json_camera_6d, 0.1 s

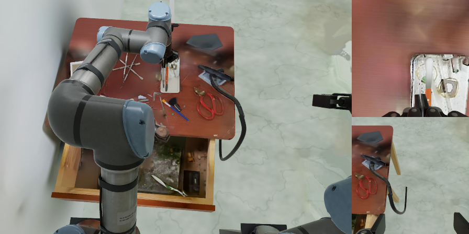R 388 -42 649, 1 -13 99, 100 4 -1, 88. L -53 -228 1143, 0 37 93, 100 -1 0, 5. Camera 1012, 0 -37 -93
{"right": {"position": [0.388, -0.042, 0.649], "rotation": [0.040, -0.991, -0.129, 0.999, 0.041, -0.008], "gripper": 0.088}, "left": {"position": [-0.053, -0.228, 1.143], "rotation": [-0.006, -0.928, 0.373, 1.000, -0.006, 0.000], "gripper": 0.005}}

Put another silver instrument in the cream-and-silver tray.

{"right": {"position": [0.388, -0.042, 0.649], "rotation": [0.040, -0.991, -0.129, 0.999, 0.041, -0.008], "gripper": 0.088}, "left": {"position": [-0.050, -0.224, 1.154], "rotation": [0.009, -0.927, 0.375, 1.000, 0.007, -0.004], "gripper": 0.000}}
